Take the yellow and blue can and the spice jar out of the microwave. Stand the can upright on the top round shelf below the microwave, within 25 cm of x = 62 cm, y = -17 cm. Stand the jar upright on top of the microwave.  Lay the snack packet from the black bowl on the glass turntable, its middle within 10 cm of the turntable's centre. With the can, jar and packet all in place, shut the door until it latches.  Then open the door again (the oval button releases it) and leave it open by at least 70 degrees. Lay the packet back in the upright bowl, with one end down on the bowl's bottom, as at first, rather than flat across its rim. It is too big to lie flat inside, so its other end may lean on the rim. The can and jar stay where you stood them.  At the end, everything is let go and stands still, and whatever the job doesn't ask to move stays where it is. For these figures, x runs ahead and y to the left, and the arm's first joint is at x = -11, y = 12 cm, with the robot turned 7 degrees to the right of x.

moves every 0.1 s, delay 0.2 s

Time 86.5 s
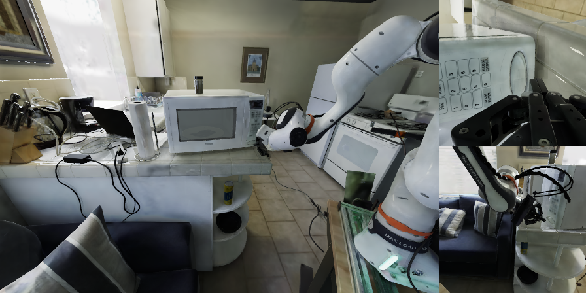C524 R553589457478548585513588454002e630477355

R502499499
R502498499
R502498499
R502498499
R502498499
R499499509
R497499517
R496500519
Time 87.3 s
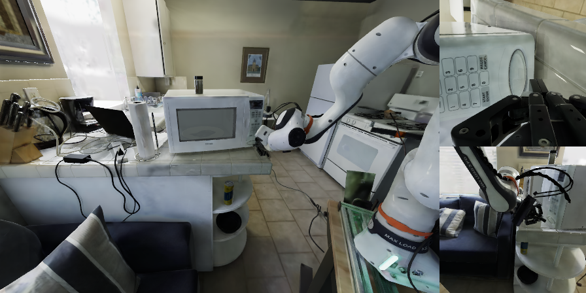C524 R552590457478548585513588454002e630478356

R495503522
R494506521
R494507518
R494507517
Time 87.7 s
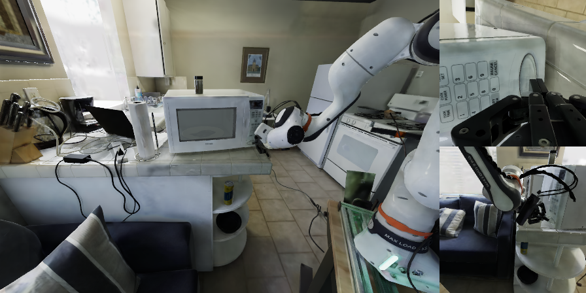C524 R552588462477547585513588454002e629478358

R494507515
R495505515
R495503515
R495503518
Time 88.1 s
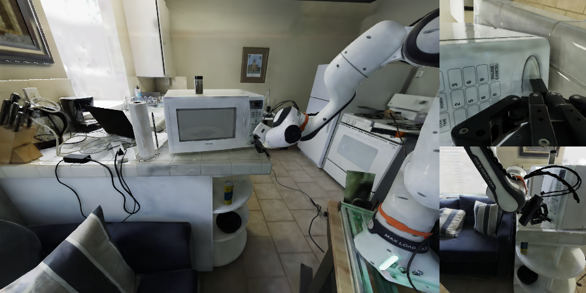C524 R551590464477548585513588454002e627479360

R495503519
R494503520
R495503518
R495502517
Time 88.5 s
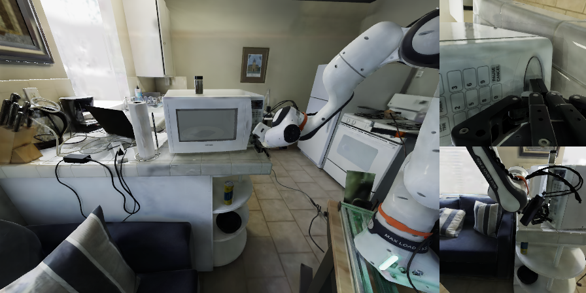C524 R551590466477549584513587453002e627479360

R496501517
R496500517
R496500517
R496500517
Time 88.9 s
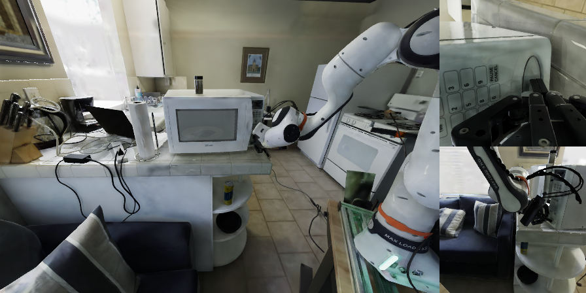C524 R550590466477549584513587453002e627479361

R496500517
R496500517
R502498504
R507495490
R513493476
R514492474
R517476471500503500499
R519462470499505500499
R518443473495508499514
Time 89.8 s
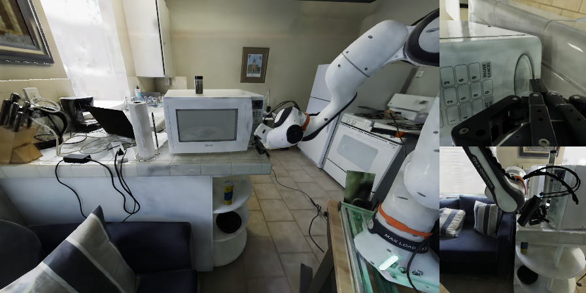C524 R552590461476550583513587452002e630478357

R515451478495506498506
R514445481493507497500
R513461485493506497495
R513456486490508496506
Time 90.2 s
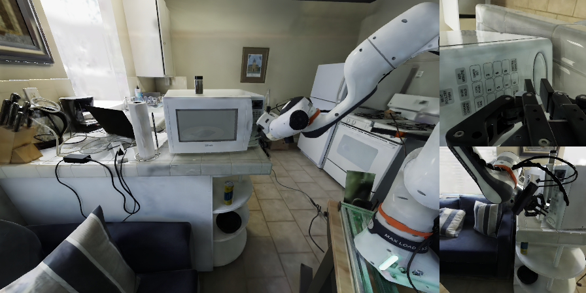C524 R554577457481553583509585448010e637475349

R510468487492505497506
R510456486489507496500
R510444489487508495510
R510432491484509494510
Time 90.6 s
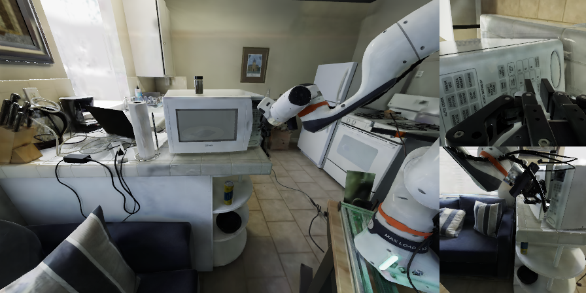C524 R556562454487561579505579440014e646474340

R506423495483506495524
R504424498482503495517
R501428502481500495531
R498432506480498495522
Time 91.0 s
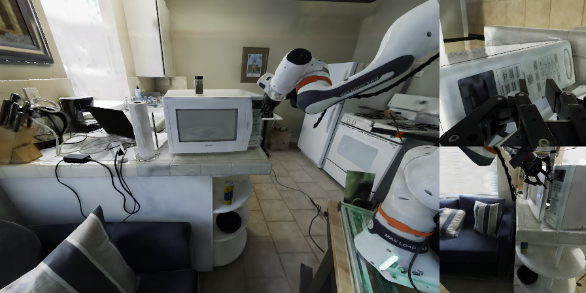C524 R558538454494571571501571429035e652475336

R490439510480497495530
R482446513480496495521
R470467517482495495517
R462484520484495495508
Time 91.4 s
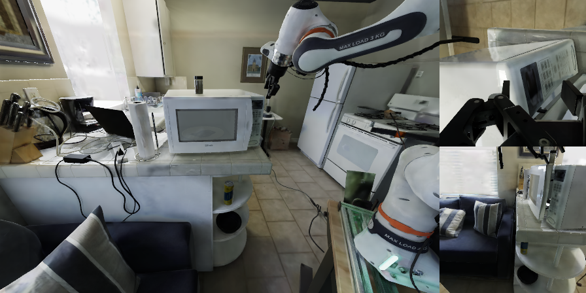C524 R559514457494580560502560420069e651475339

R454503523486495494507
R450513524487494494505
R447517524488494495500
R456516518490495496500
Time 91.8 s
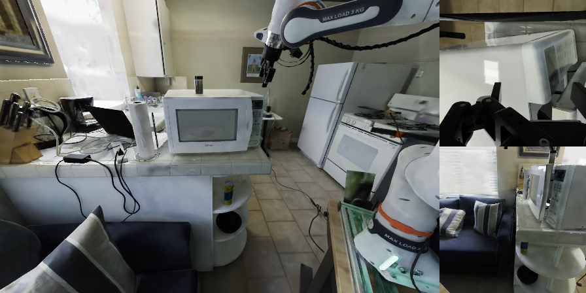C524 R550508463494585552505552415082e640475347

R457514517490495496505
R460513515491495496505
R461511513491495496500
R464512512492495496500
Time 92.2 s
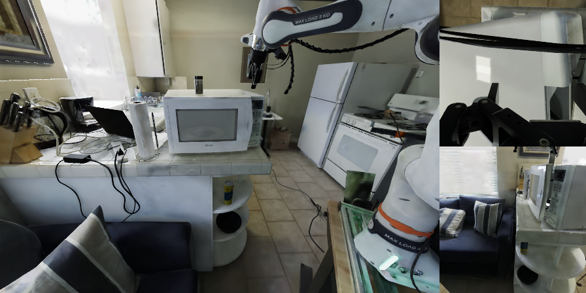C524 R539511470493588547508547412087e627478357

R469512509492495497500
R474514506493495497500
R479514503493496497500
R482514500493496497500
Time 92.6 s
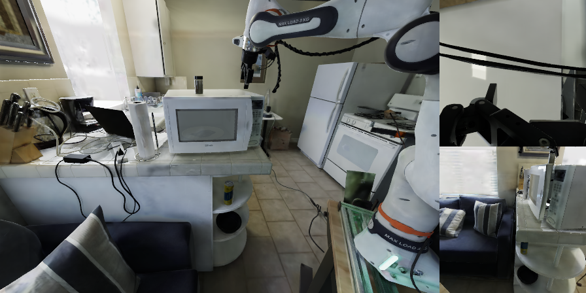C524 R532512475493589545510545411087e619482363

R484514497494496497500
R486513495494496498500
R488515493494497498500
R489517492494497498500
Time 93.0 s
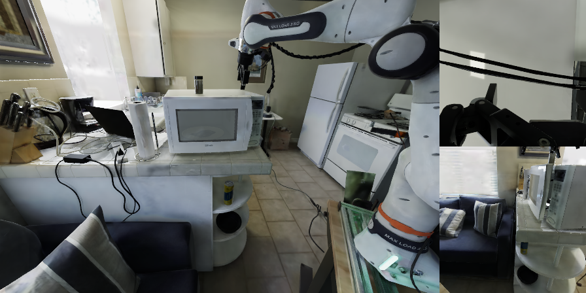C524 R528513478494590544511544411087e614485366

R490518492494497498500
R491516491494497498500
R491513491495497498500
R492511490495497498500
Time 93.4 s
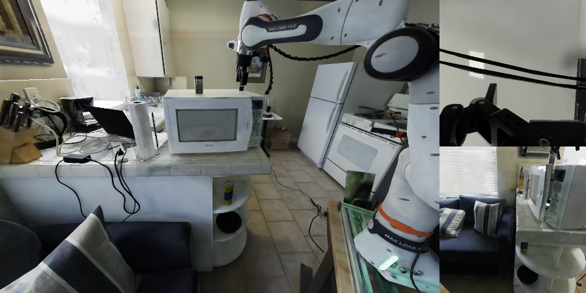C524 R527515478494590543511543411087e613486367

R492510490495497498500
R492510490495497498500
R492511490495497498500
R493509491496497498500
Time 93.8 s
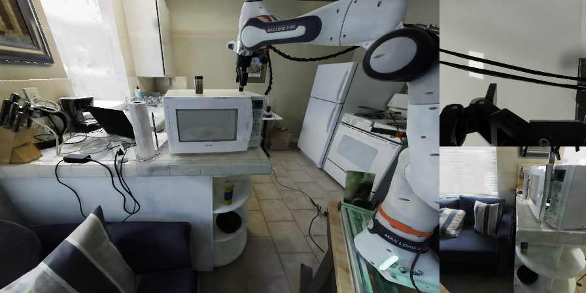C524 R527516478494590542511543410087e613487368

R495506494497498499500
R497503496
R500500498
R501499499
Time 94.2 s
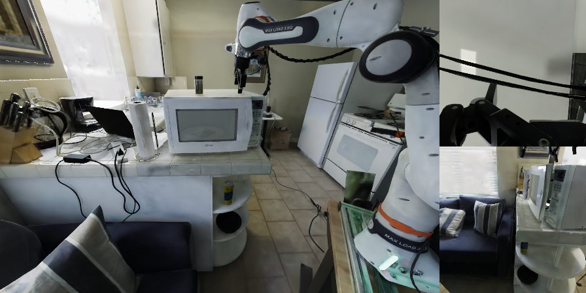C524 R525518476494592539514539409087e612488368

R502499500
hold
hold
hold
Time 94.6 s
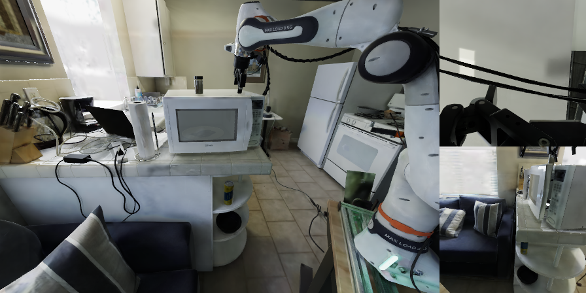C524 R525518476494592539514539409087e611488368

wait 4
R500509498
R500518499
R501524498
R500525498
R502517491
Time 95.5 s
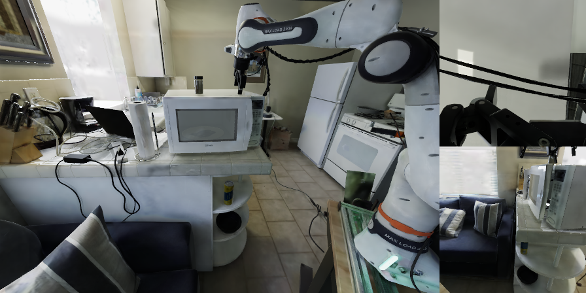C524 R525522476495593538515538409087e611488368

R503509483
R504501472
R503498464503500502500
R501497456504500501500
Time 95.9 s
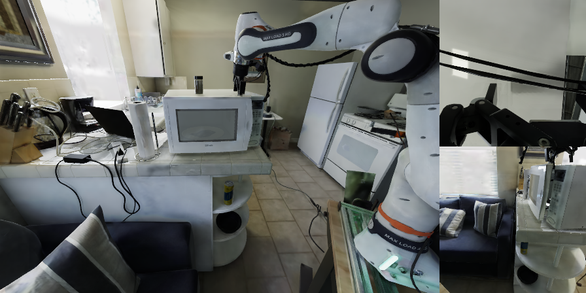C524 R525526473495593536516537408087e613486366

R499498450504500501500
R497499447504500501500
R498500457504500502500
R495500459504500502500
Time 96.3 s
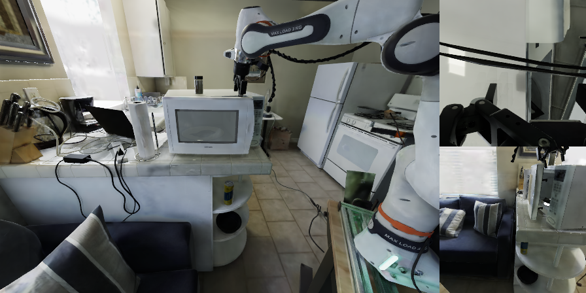C524 R524525461495593537517537409087e618482360

R494500460505500502500
R491500457505500502500
R491500463505500502500
R488500462505500502500
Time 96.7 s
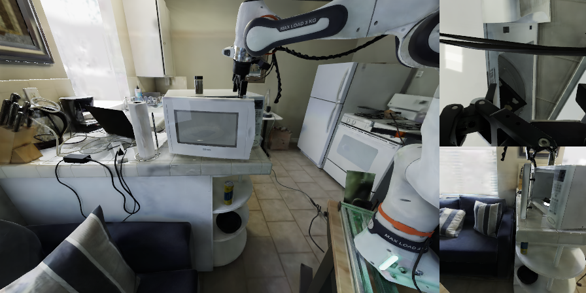C524 R521525448494593537518538409087e623479355

R485500462505500502500
R482500460505500502500
R485500468504500502500
R483499468505500501500
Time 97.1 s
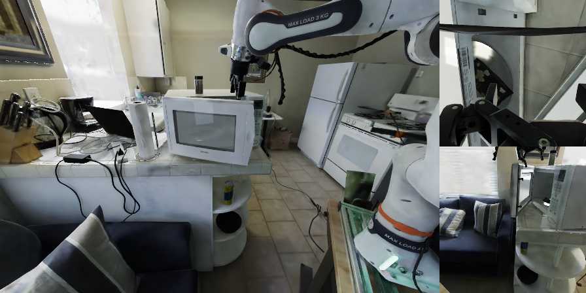C524 R517525436493592538519539410087e625478351

R481499468505501501500
R478498465505501501500
R481499470505501501500
R478499470505501500500
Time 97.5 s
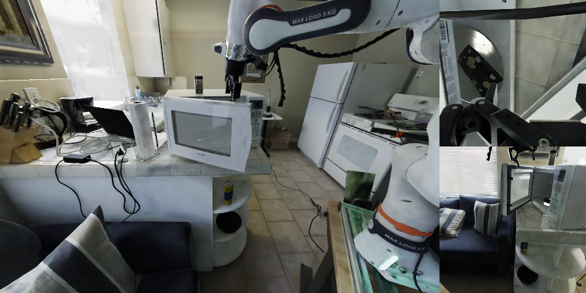C524 R510525426491591539520540411087e625478349

R475499472505501500500
R470499471505501500500
R473498478504502500500
R468498479504502500500
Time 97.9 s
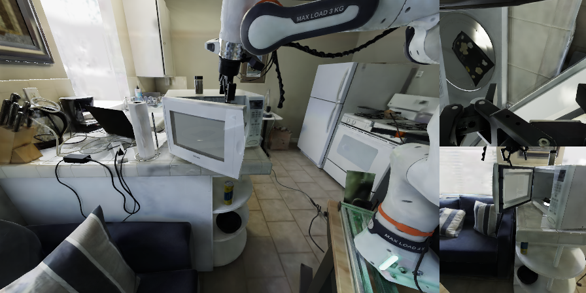C524 R504525416489591541522542412087e623478348

R464497481505502500500
R458496480505502500500
R462497483505502501500
R459497484505502501500
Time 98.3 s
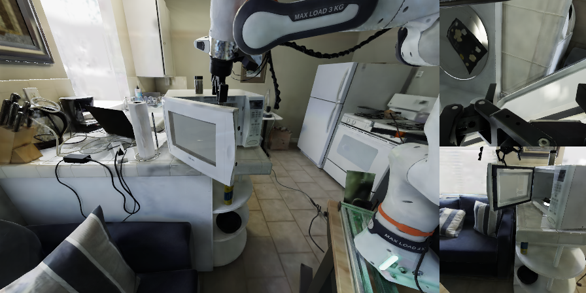C524 R497525408489590542522543413087e619479347

R456497486505502501500
R453496485505502501500
R458496489505502501500
R457496491504502501500
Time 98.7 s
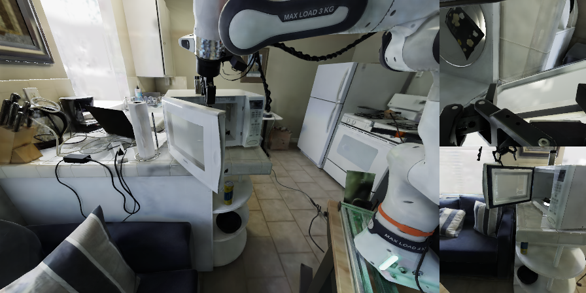C524 R486525401488589544523546414087e610483347

R459496494504502501500
R462495496504502502500
R465496497504502502500
R469497498504502502500
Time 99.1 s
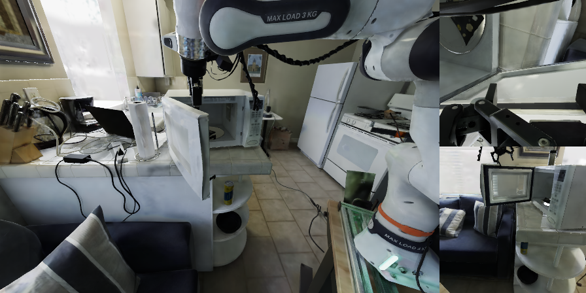C524 R476525396488588546524548416087e601488348

R474497499503503501500
R478496501503503501500
R481496502503503502500
R482496502503502502500
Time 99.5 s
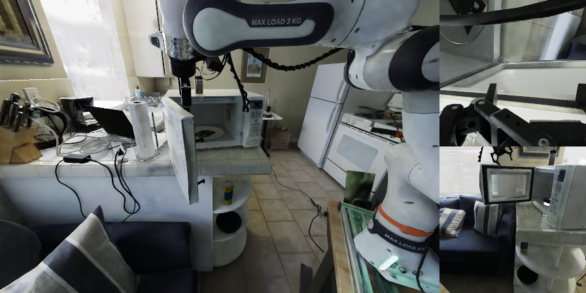C524 R469525394488587547525549416087e594493348

R484497502503502502500
R485497502503502501500
R487497502503502501500
R490498503503502501500
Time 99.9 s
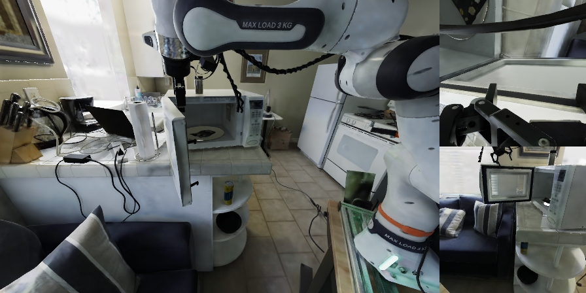C524 R466525394487587548524549416087e590497347

R492498504502502501500
R495498505
R496497505
R497497505
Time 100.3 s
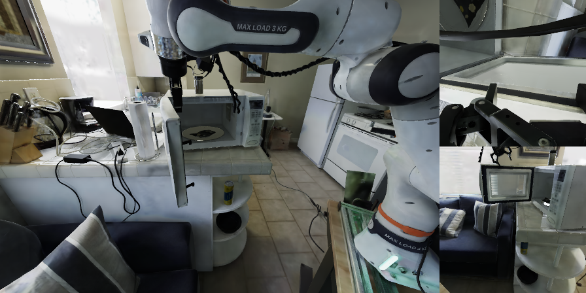C524 R464525393487587548523550416087e587499347

R497498504
R498500502
R498501502
hold
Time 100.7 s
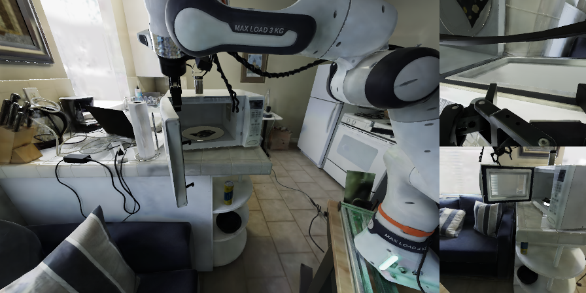C524 R464524394487586550523551417087e586501347

hold
hold
hold
hold
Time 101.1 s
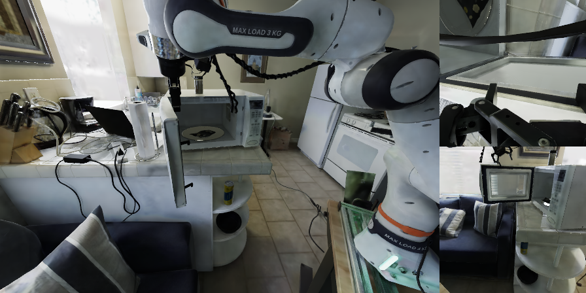C524 R463524395487586550522551417087e585501348

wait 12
R513498509503501500489
R524496519505503501489
R534494528507505502492
R532495526506504502500
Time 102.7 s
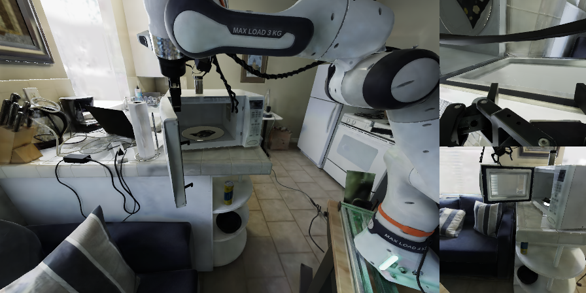C524 R465524396488585551521553418075e588499348

R534500529508504502489
R533507532509504503489
R533512535511503503489
R527523536512502503491
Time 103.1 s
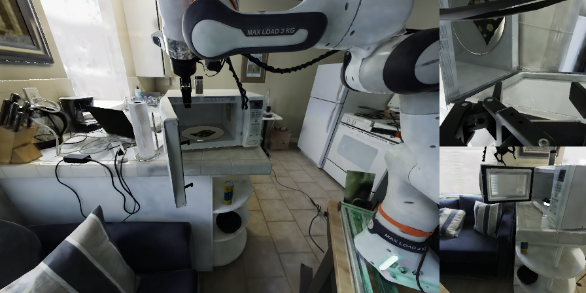C524 R472522403490582557516558420071e595493348

R522531535513500504493
R516537533514498504495
R512532525511498504500
R509532524511497504494
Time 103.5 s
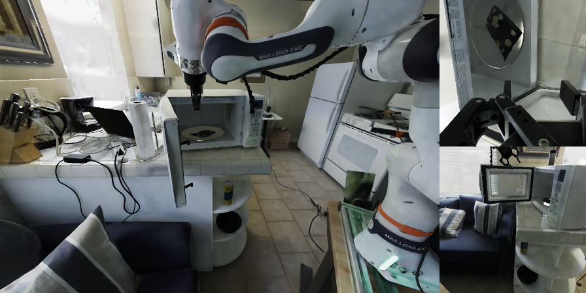C524 R479529415490572568512569429057e603487349

R507532525511497504494
R506534528512496504495
R505529523510497504500
R504530524510497504493
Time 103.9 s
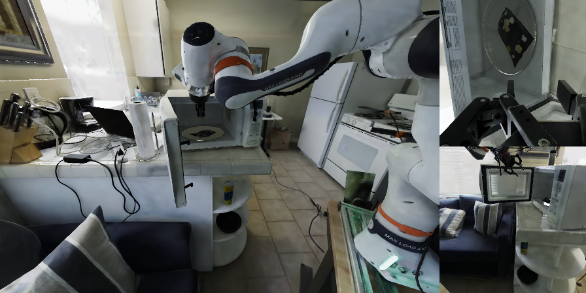C524 R480539423487563577512578438051e605485349

R502531525510497504493
R500535528512496505493
R499531524509496504500
R498534525509496504494
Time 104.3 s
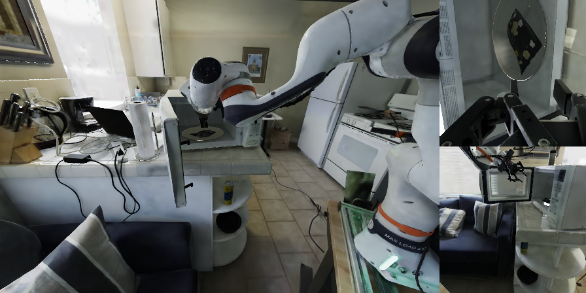C524 R482548430484553583511585448044e605486350

R497535527510497504494
R496537530512497504500
R495533525509497503500
R494535525509497503493
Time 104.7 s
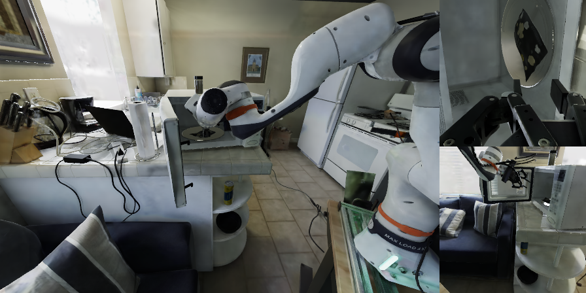C524 R483557437481542589509591459038e603488352

R494533525510497503493
R494532525510497503495
R495531523509497503500
R494523518506498502500
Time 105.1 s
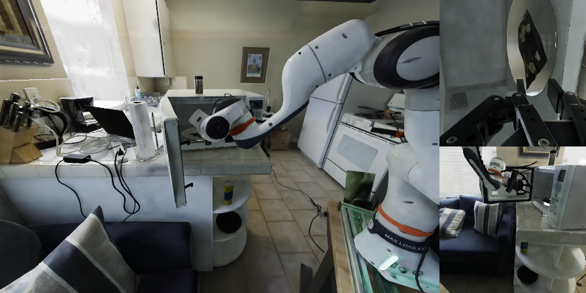C524 R483567444478532592508595469030e598491354

R494518515506498502500
R494513513505498502500
R494510512505498502500
R494509512505499501500
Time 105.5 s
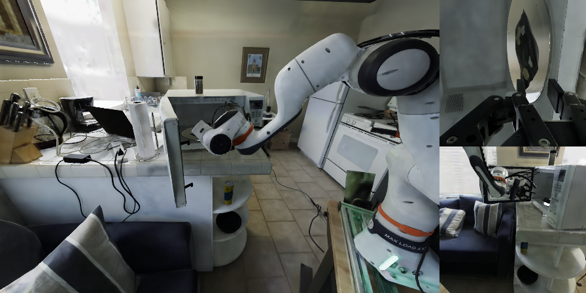C524 R484573448476526594507597475030e594495355

R494509511505499501500
R494508511505500501500
R494507511505500501500
R494507511505500501500
